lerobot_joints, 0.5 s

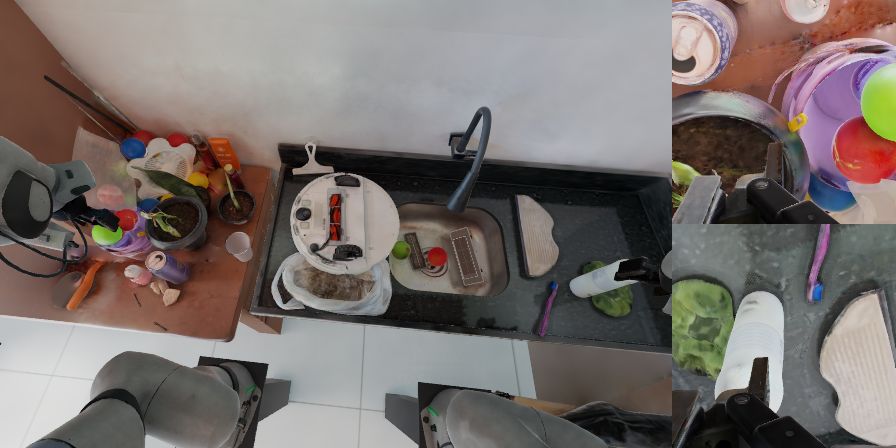R joints -13 -32 -31 -145 -15 127 -15, 311 -612 287, 16 -6 -98, 33 94 0, 75. L joints -12 -25 54 -139 28 128 27, 342 643 247, 7 11 -99, 6 99 11, 75. Camera 66 18 949, 44 5 -90, 10 -99 0
{"right_j1.pos": -13.0, "right_j2.pos": -31.6, "right_j3.pos": -31.3, "right_j4.pos": -144.8, "right_j5.pos": -14.7, "right_j6.pos": 126.5, "right_j7.pos": -14.5, "right_grip.pos": 85, "left_j1.pos": -12.4, "left_j2.pos": -25.1, "left_j3.pos": 53.7, "left_j4.pos": -138.9, "left_j5.pos": 27.9, "left_j6.pos": 128.1, "left_j7.pos": 27.4, "left_grip.pos": 86}

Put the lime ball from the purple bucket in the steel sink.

{"right_j1.pos": -13.0, "right_j2.pos": -31.6, "right_j3.pos": -31.3, "right_j4.pos": -144.8, "right_j5.pos": -14.7, "right_j6.pos": 126.5, "right_j7.pos": -14.5, "right_grip.pos": 86, "left_j1.pos": -19.7, "left_j2.pos": -11.0, "left_j3.pos": 64.4, "left_j4.pos": -129.3, "left_j5.pos": 17.3, "left_j6.pos": 131.7, "left_j7.pos": 38.7, "left_grip.pos": 86}
